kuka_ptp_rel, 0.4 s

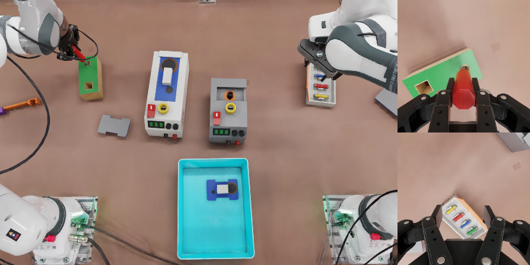R joints 7 -15 16 -134 4 120 -108, 423 -330 282, 0 -1 -100, 76 65 0, 62. L joints -30 12 27 -127 -2 146 -79, 588 495 159, 16 7 -99, 96 -25 14, 27. Camera -38 27 1054, 32 1 -95, -1 -100 -1

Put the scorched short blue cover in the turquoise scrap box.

R: GRIP(62.5)
L: PTP_REL {A1 0.18, A2 -0.12, A3 -0.15, A4 -0.60, A5 -0.33, A6 0.88, A7 0.28}
L: GRIP(0.1)
